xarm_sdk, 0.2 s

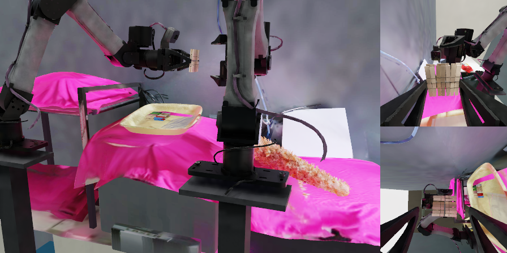R 348 -145 535, 53 85 -2, -3 0 -100, 90. L 351 -68 530, -3 -100 -3, -100 3 6, 55. Camera -684 -475 591, 90 36 -23, 37 -93 0
right.set_servo_cartesian([348.1, -145.4, 534.6, -90.9, 1.1, -31.7])
right.set_gripper_position(850)
left.set_servo_cartesian([351.2, -68.3, 530.2, 118.7, -86.3, -30.5])
left.set_gripper_position(525)

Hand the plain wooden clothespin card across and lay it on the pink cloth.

right.set_servo_cartesian([347.6, -144.5, 535.2, -90.6, 0.3, -31.9])
left.set_servo_cartesian([351.7, -66.9, 540.2, 104.3, -89.2, -16.2])
left.set_gripper_position(467)
